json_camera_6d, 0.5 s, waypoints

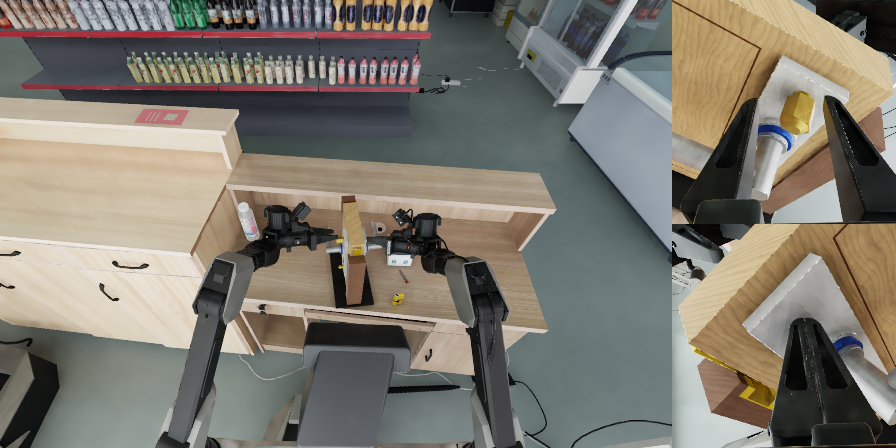R 101 46 925, -92 -12 37, 39 -24 89, 0. L -12 30 914, 94 -9 32, 33 36 -87, 36. Camera 1013, 0 -65 -76
{"right": {"position": [0.101, 0.046, 0.925], "rotation": [0.019, -0.964, -0.266, 0.387, -0.238, 0.891], "gripper": 0.000}, "left": {"position": [-0.012, 0.030, 0.914], "rotation": [0.033, -0.928, -0.371, 0.333, 0.361, -0.871], "gripper": 0.036}}

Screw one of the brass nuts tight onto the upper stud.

{"right": {"position": [0.095, 0.049, 0.922], "rotation": [0.011, -0.965, -0.262, 0.373, -0.239, 0.897], "gripper": 0.000}, "left": {"position": [-0.015, 0.035, 0.920], "rotation": [-0.084, -0.995, -0.057, 0.245, 0.035, -0.969], "gripper": 0.036}}
